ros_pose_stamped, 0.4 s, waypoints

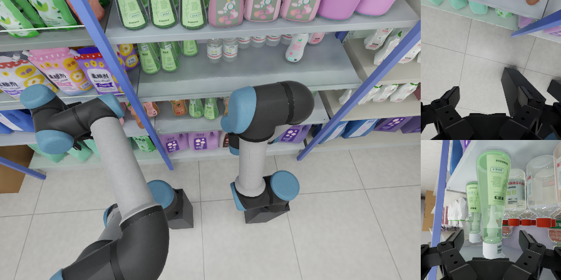R 407 -276 177, 52 -78 -34, 83 56 -2, 80. L 189 490 301, -2 0 -100, 25 -97 -1, 85. Camera -199 38 1029, 45 -1 -89, -7 -100 -2
right_pose: {position: {x: 0.4069, y: -0.2760, z: 0.1770}, orientation: {x: 0.379, y: 0.725, z: -0.276, w: 0.504}}
right_gripper: {position: 0.0801}
left_pose: {position: {x: 0.1889, y: 0.4900, z: 0.3013}, orientation: {x: -0.992, y: -0.125, z: 0.011, w: 0.002}}
left_gripper: {position: 0.0849}

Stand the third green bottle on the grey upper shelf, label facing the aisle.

right_pose: {position: {x: 0.4308, y: -0.3103, z: 0.1754}, orientation: {x: 0.369, y: 0.709, z: -0.291, w: 0.526}}
right_gripper: {position: 0.0731}
left_pose: {position: {x: 0.1891, y: 0.4901, z: 0.3014}, orientation: {x: -0.992, y: -0.125, z: 0.011, w: 0.002}}
